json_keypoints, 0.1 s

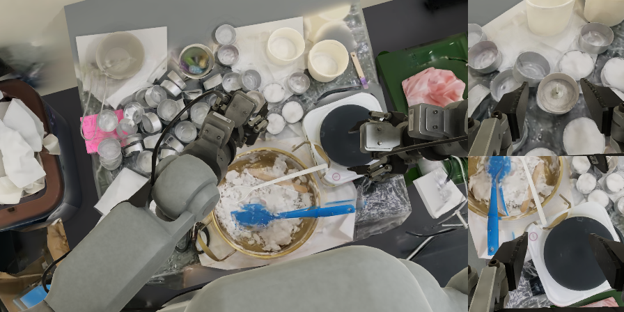R 253 -195 148, 14 46 -88, 97 -24 3, 60. L 396 -66 33, 51 -46 -72, -67 -74 0, 48. Camera 113 32 1289, 15 -3 -99, -22 -98 0
{"right": {"points": [236.3, -250.1, 253.0, 214.4, -185.6, 146.3, 292.0, -205.0, 148.7]}, "left": {"points": [334.2, -9.9, 120.0, 372.8, -90.8, 33.3, 418.3, -40.5, 33.2]}}

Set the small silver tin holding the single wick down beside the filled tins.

{"right": {"points": [236.3, -250.3, 253.0, 214.2, -185.8, 146.3, 292.2, -205.1, 148.8]}, "left": {"points": [332.5, -10.0, 120.4, 371.1, -90.7, 33.5, 416.7, -40.3, 33.5]}}
